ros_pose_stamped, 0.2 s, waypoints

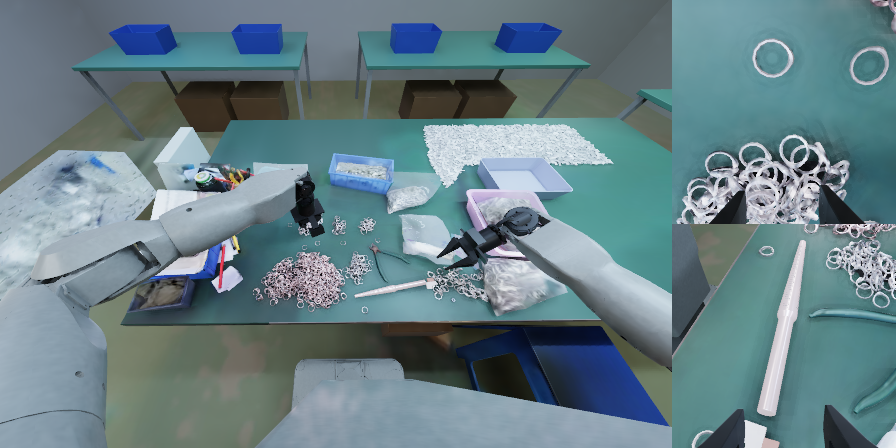R 409 -261 118, -28 78 -56, 94 33 0, 36. L 583 154 58, 0 0 -100, -42 91 0, 32. Base. Camera 160 59 671, 57 0 -82, -1 -100 0
right_pose: {position: {x: 0.4087, y: -0.2606, z: 0.1177}, orientation: {x: -0.509, y: -0.721, z: -0.272, w: 0.384}}
right_gripper: {position: 0.0363}
left_pose: {position: {x: 0.5832, y: 0.1539, z: 0.0579}, orientation: {x: -0.216, y: 0.976, z: -0.002, w: 0.000}}
left_gripper: {position: 0.0324}
base: {forward: 0.0000, left: 0.0000, turn_left: 0.000}

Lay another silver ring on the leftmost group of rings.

right_pose: {position: {x: 0.4085, y: -0.2606, z: 0.1176}, orientation: {x: -0.509, y: -0.721, z: -0.271, w: 0.385}}
right_gripper: {position: 0.0358}
left_pose: {position: {x: 0.5610, y: 0.1610, z: 0.0626}, orientation: {x: -0.180, y: 0.984, z: -0.001, w: 0.002}}
left_gripper: {position: 0.0336}
